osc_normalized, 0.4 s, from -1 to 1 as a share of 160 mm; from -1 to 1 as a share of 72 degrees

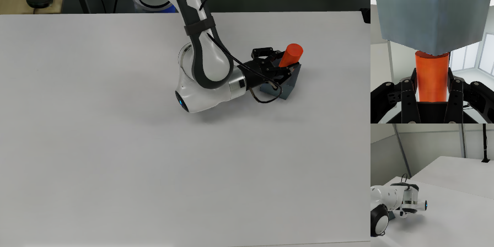R 510 411 134, -39 92 1, -92 -39 -3, 45. Camera 1044 74 865, -41 4 -91, 2 100 3

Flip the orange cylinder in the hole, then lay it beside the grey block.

[-0.009, 0.000, 0.040, 0.160, -0.395, 0.002, 0.88]
